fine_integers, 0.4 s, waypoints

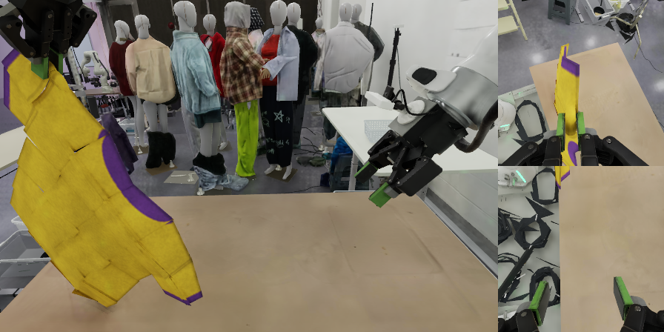R 296 -234 314, 2 64 -77, 100 -4 -1, 70. L 286 249 544, 31 53 -79, 92 -36 12, 12. Camera -129 -52 567, 91 4 -42, 2 -100 -6
29564,-23388,31438,-18622,-17806,-6643,7044,28634,24872,54435,-22321,-15879,-8590,1183

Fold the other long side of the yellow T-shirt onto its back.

28819,-11029,31269,-17188,-16601,-8320,6956,28567,25694,56836,-21253,-15508,-6954,30
